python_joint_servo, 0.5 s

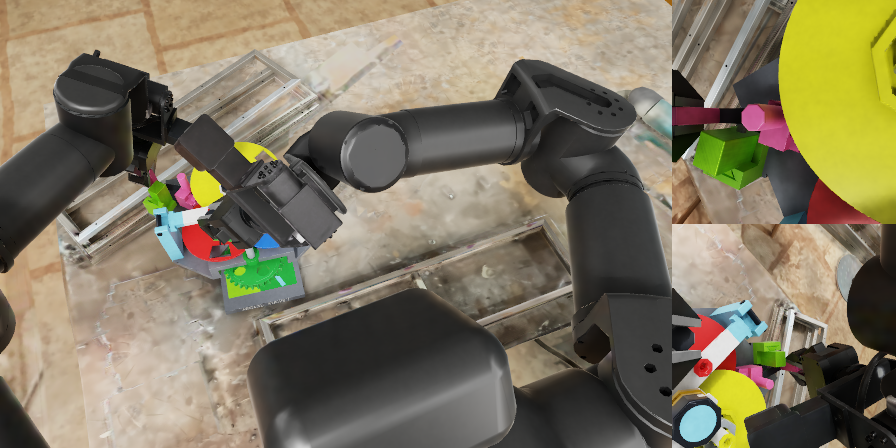R joints -87 -32 77 -120 -130 36 -65, 415 74 288, 54 45 -71, 64 -77 0, 18. L joints 80 156 74 -67 -4 12 -82, 602 172 197, 14 23 -96, -85 53 0, 12. Camera 12 44 877, 48 -18 -86, -35 -94 0
right.servo_j([-1.521, -0.554, 1.348, -2.094, -2.260, 0.631, -1.129])
right.gripper.move(0.018)
left.servo_j([1.401, 2.721, 1.288, -1.174, -0.066, 0.211, -1.438])
left.gripper.move(0.012)

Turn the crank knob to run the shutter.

right.servo_j([-1.523, -0.555, 1.348, -2.093, -2.263, 0.630, -1.128])
right.gripper.move(0.040)
left.servo_j([1.401, 2.721, 1.288, -1.175, -0.065, 0.211, -1.439])
left.gripper.move(0.027)
